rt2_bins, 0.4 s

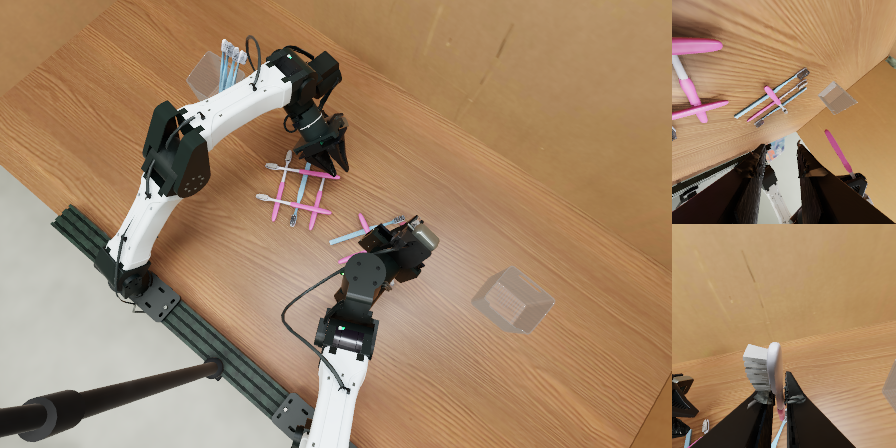R 406 -145 244, 97 -2 -23, -7 -98 -20, 5. L 443 50 127, -16 -77 -62, 59 -57 56, 30. Camera 170 -147 946, 21 15 -97, 62 -79 1

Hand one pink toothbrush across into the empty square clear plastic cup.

0 138 93 134 122 147 129 255 122 131 125 141 111 110 177
